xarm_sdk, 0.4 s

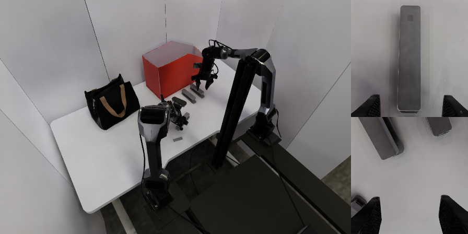R 354 -192 126, -3 14 -99, -35 -93 -12, 48. L 265 26 69, 18 -42 -89, -92 -40 1, 49. Camera -331 437 992, 53 -35 -78, -55 -84 0
right.set_servo_cartesian([353.9, -192.2, 125.9, -172.9, 4.5, -20.1])
right.set_gripper_position(410)
left.set_servo_cartesian([264.5, 26.0, 69.1, 179.7, -26.9, -66.3])
left.set_gripper_position(415)

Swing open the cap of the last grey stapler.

right.set_servo_cartesian([355.7, -192.8, 125.7, -174.2, 6.0, -31.1])
left.set_servo_cartesian([267.1, 23.6, 47.2, 179.4, -26.3, -65.8])
left.set_gripper_position(419)
